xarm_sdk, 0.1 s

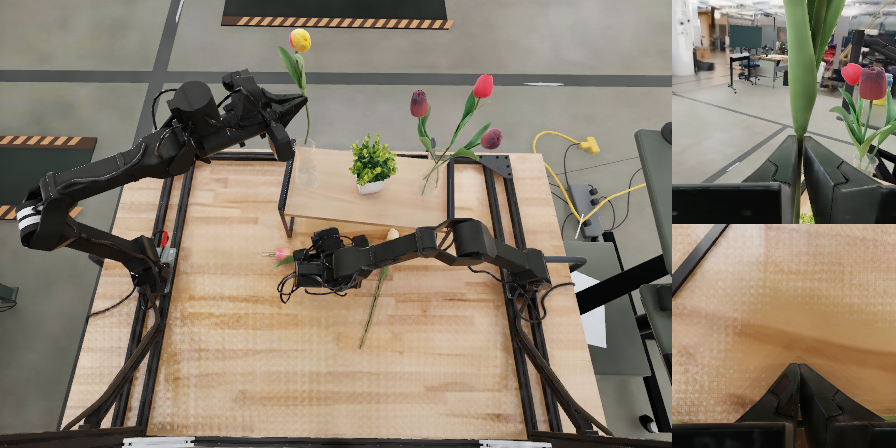R 100 31 10, 73 18 -66, 25 -97 1, 0. L 206 77 431, 48 -88 1, -87 -48 6, 3. Camera -310 14 1014, 42 -1 -91, 1 -100 1
right.set_servo_cartesian([99.6, 30.9, 10.3, 178.9, -48.7, 15.5])
right.set_gripper_position(0)
left.set_servo_cartesian([205.8, 76.7, 431.1, 84.4, -86.7, 34.4])
left.set_gripper_position(36)

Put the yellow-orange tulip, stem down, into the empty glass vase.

right.set_servo_cartesian([97.0, 30.6, 9.9, 178.8, -48.4, 15.5])
right.set_gripper_position(3)
left.set_servo_cartesian([205.6, 76.7, 423.7, 84.7, -86.3, 34.1])
left.set_gripper_position(0)
